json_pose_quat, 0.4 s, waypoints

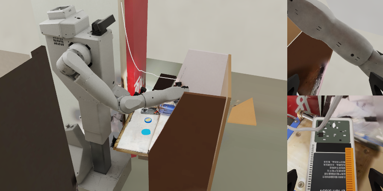R 553 300 191, -34 61 -71, 87 50 2, 89. L 341 146 227, 68 -46 57, -73 -35 59, 89. Camera 912 -1376 1370, -29 77 -56, 93 36 0
{"right": {"position": [0.553, 0.300, 0.191], "rotation": [0.324, -0.459, -0.803, -0.197], "gripper": 0.089}, "left": {"position": [0.341, 0.146, 0.227], "rotation": [0.567, 0.462, 0.045, 0.681], "gripper": 0.089}}

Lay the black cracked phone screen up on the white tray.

{"right": {"position": [0.554, 0.294, 0.165], "rotation": [0.326, -0.467, -0.799, -0.194]}}
